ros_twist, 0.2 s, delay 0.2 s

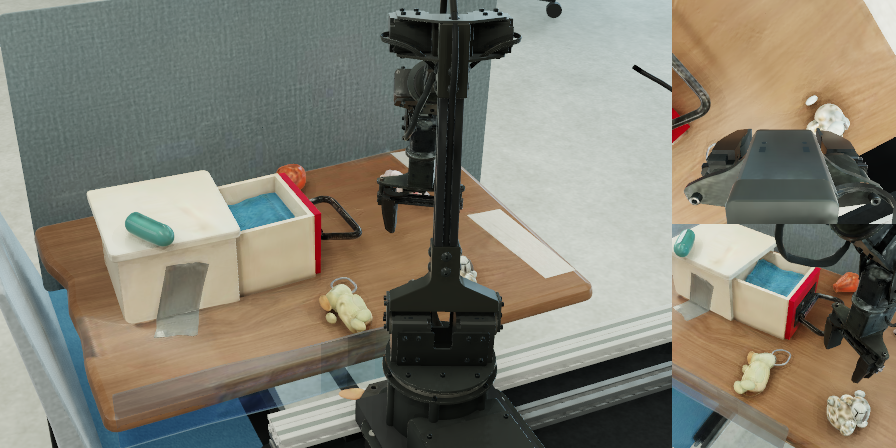R 283 -106 75, 0 0 -100, -50 -87 0, 56. Camera -651 341 725, 79 -29 -53, -34 -94 1

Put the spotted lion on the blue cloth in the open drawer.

twist: {linear: {x: -0.079, y: -0.048, z: -0.064}, angular: {x: -0.01, y: 0.02, z: 0.01}}
gripper: {position: 0.056}
